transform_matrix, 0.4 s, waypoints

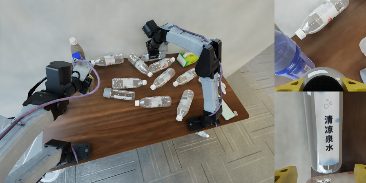R 486 -167 101, 39 -11 -92, -92 -5 -38, 55. L 300 228 186, 74 -38 -56, -58 -79 -22, 31. Camera -69 145 687, 43 -23 -87, -24 -96 13
right matrix: 0.006 -0.922 0.386 0.486 -0.993 -0.053 -0.110 -0.167 0.122 -0.383 -0.916 0.101; gripper: 0.055
left matrix: 0.358 -0.575 0.736 0.300 -0.483 -0.788 -0.382 0.228 0.799 -0.218 -0.560 0.186; gripper: 0.031

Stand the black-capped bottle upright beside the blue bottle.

right matrix: 0.005 -0.922 0.387 0.486 -0.992 -0.053 -0.112 -0.167 0.123 -0.384 -0.915 0.101; gripper: 0.054
left matrix: 0.429 -0.618 0.659 0.314 -0.378 -0.785 -0.491 0.248 0.820 -0.039 -0.571 0.192; gripper: 0.025
